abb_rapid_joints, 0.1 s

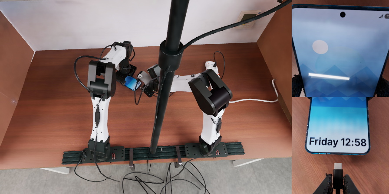R joints 35 109 59 -2 -13 -15, 354 43 67, 38 53 -76, 81 -58 0, 9. L joints -15 131 108 -68 1 -68, 424 140 64, -2 0 -100, 81 -59 -2, 76. Camera -174 41 881, 50 -1 -87, -4 -100 -1
T_ROB_R: MoveAbsJ [35.1,108.7,59.0,-1.9,-12.7,-15.1], vmax, fine, tool0;
T_ROB_R: g_MoveTo 9.2;
T_ROB_L: MoveAbsJ [-14.7,131.5,108.5,-68.3,0.7,-67.8], vmax, fine, tool0;
T_ROB_L: g_MoveTo 75.5;

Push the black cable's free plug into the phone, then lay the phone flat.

T_ROB_R: MoveAbsJ [35.5,109.1,59.0,-1.4,-11.9,-13.5], vmax, fine, tool0;
T_ROB_R: g_MoveTo 0.0;
T_ROB_L: g_MoveTo 63.2;
